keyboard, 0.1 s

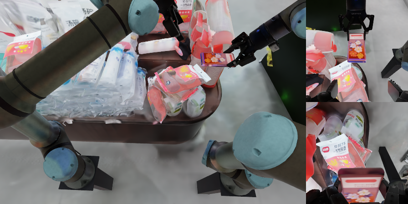R 325 540 529, -57 82 2, -3 -1 -100, 67. L 105 403 527, 57 82 -2, -4 0 -100, 88. Camera 1046, 1 86 50, 100 -1 0

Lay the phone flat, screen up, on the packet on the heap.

R> a19 r15 s1 x40 L> x1
